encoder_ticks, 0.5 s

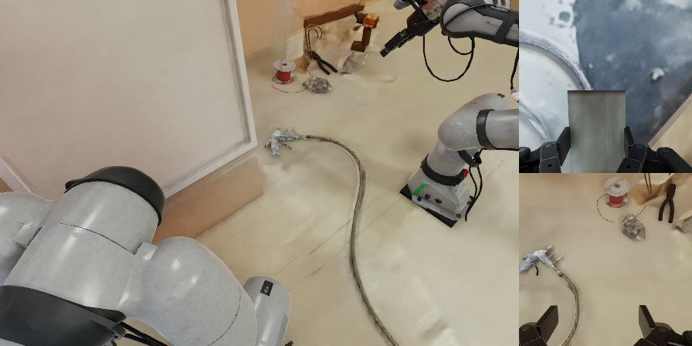R joints -6 -64 -5 -159 0 123 -9, 345 -498 399, 48 0 -88, -2 -100 -1, 90. L joints 26 17 11 -126 -3 143 4, 445 779 89, -1 2 -100, 55 -83 -2, 61. Camera -89 489 945, 47 -42 -78, -67 -74 0
1979,1316,1986,235,2047,3445,1950,90,2343,2247,2174,618,2018,3671,2099,61

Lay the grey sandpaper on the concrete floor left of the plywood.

1979,1316,1986,235,2047,3445,1950,90,2354,2417,2141,816,1975,3636,2098,36
